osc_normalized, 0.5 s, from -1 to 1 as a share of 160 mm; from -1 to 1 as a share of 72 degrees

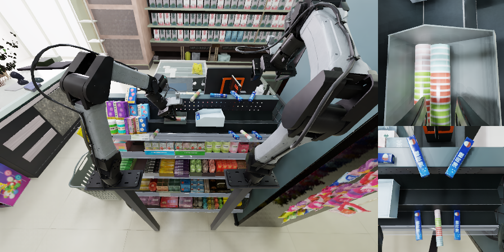R 275 -328 311, 48 -1 -88, -1 -100 0, 98. L 316 52 71, 4 -55 -83, -100 2 -6, 26. Camera -246 -11 559, 71 -2 -71, -2 -100 1

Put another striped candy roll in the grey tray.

[0.000, 0.000, 0.000, 0.000, 0.000, 0.000, -1.00, 0.137, -0.297, 0.473, 0.047, 0.063, 0.431, 0.29]
